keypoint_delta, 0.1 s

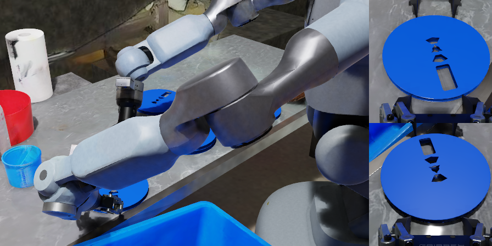R -169 733 1035, -8 77 -64, -99 1 13, 71. L -191 730 863, 9 76 64, 99 0 -13, 72. Camera 742, 0 50 87, 100 0 0

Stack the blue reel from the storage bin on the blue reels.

R501491495496500499505499497 L501490505498499501507499502
